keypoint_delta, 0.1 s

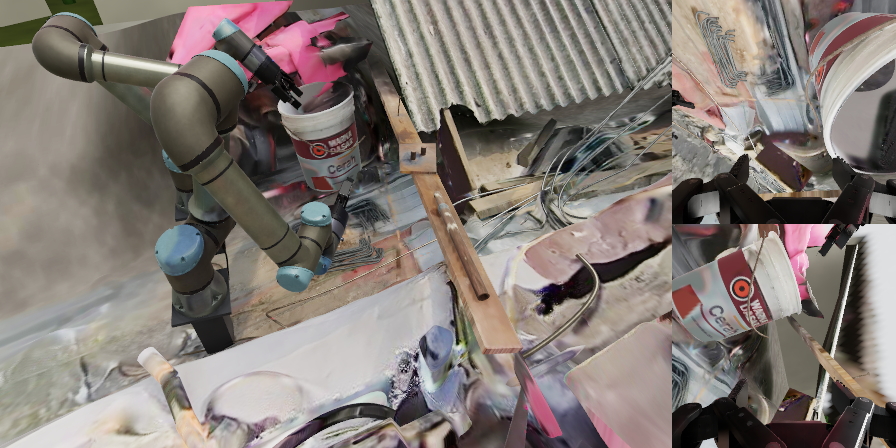R 38 776 904, 29 -1 96, 17 -98 -6, 87. L -118 623 1178, 71 70 -5, 0 7 100, 88. Camera 1032, 0 72 70, 100 0 0

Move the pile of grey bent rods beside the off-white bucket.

R473572518511514492562522477 L500500500
